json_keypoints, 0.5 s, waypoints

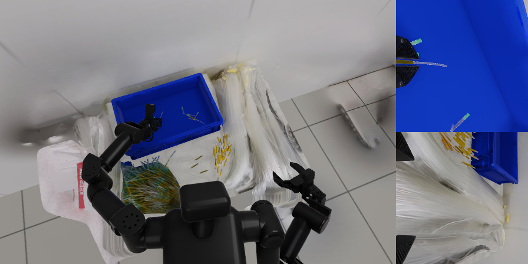R 274 -428 148, 76 35 -55, 40 -92 -2, 103. L 628 223 34, 59 -17 -79, -28 -96 0, 10. Camera 16 19 1297, 38 -3 -92, -5 -100 1
{"right": {"points": [182.5, -469.9, 214.2, 249.1, -372.1, 149.5, 298.3, -484.8, 146.6]}, "left": {"points": [557.4, 244.3, 128.9, 623.6, 209.1, 34.1, 632.1, 237.7, 34.1]}}

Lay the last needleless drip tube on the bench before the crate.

{"left": {"points": [554.8, 244.5, 124.4, 621.3, 214.5, 28.6, 627.1, 233.6, 28.7]}}
